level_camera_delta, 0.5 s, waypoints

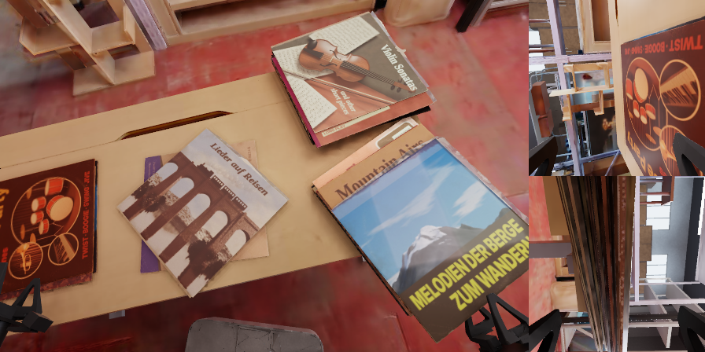R 352 681 5, -37 -1 93, 1 -100 0, 90. L -584 611 51, 0 27 96, -1 96 -27, 90. Camera 725, -10 92 39, 99 10 0

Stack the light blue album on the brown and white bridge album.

R502500500500500500457 L500500500500500500499
